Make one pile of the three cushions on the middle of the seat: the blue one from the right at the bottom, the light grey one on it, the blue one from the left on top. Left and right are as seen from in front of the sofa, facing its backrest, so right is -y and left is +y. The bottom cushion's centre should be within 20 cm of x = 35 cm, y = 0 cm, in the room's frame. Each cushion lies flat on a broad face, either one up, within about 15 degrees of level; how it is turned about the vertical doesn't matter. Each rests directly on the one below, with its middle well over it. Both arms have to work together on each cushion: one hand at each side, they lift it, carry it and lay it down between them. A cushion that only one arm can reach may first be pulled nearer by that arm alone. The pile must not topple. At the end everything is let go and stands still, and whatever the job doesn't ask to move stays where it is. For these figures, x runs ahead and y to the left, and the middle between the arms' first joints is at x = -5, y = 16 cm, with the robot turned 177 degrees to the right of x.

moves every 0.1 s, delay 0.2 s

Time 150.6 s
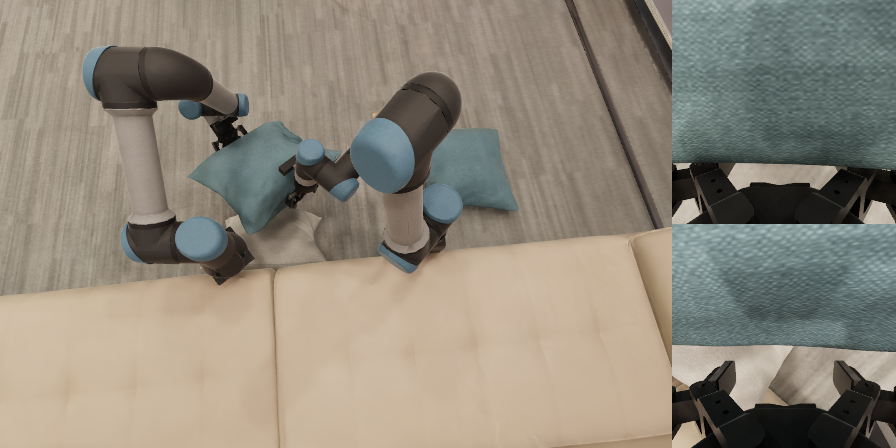C572 R475786363485599493570516569085 L409817421541571443430484430085

R509487486503503499500 L525486493502504498500
R509487486503503499500 L525486493502504498500
R507489489503503500500 L521489494502503498500
R507489489503503500500 L521488493502503498500
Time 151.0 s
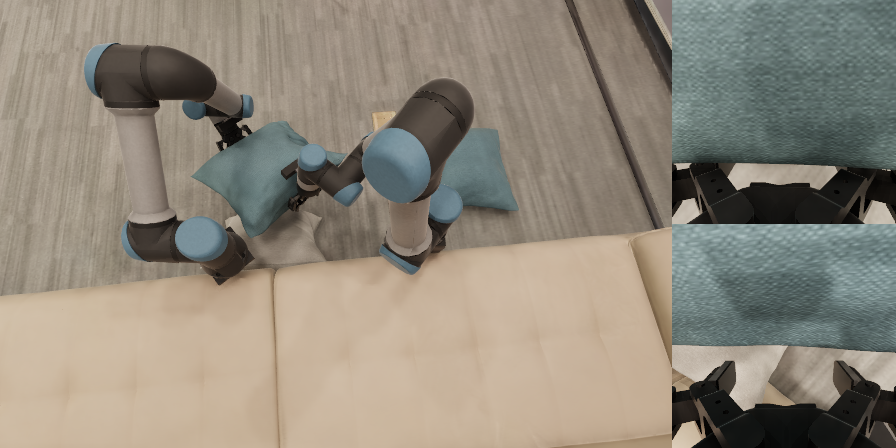C572 R477784359487599495572513568085 L414815420541572443428487432085

R507489488503503500500 L521488493502503498500
R507489487503503499500 L522487492502504498500
R507489485503503499500 L523487491502504498500
R508489485503503499500 L524486491502504498500
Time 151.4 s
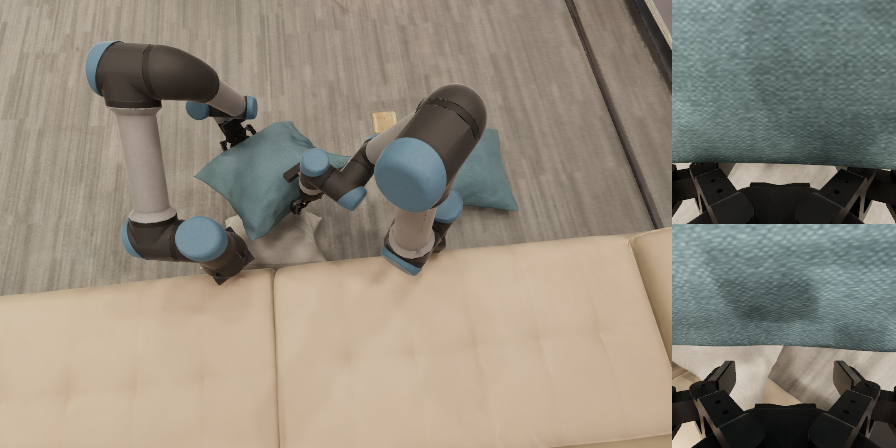C572 R480782356488599497574511566085 L418813419540572444427489433085

R508488484503504499500 L524486490502504498500
R508488484503504499500 L524486490502504498500
R508488484503504499500 L524486490502504498500
R506490488502503500500 L520488492501504499500
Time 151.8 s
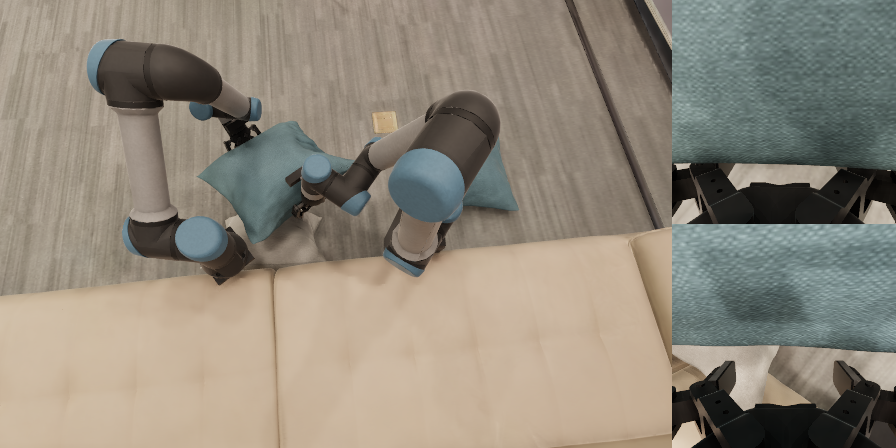C572 R482780352489599499576509564085 L423810417540573444424491435085

R506491487502503500500 L520488491501504499500
R506491487502503500500 L520488491501504499500
R507491485503503500500 L521487490502504499500
R507490484503503500500 L522487489502504499500
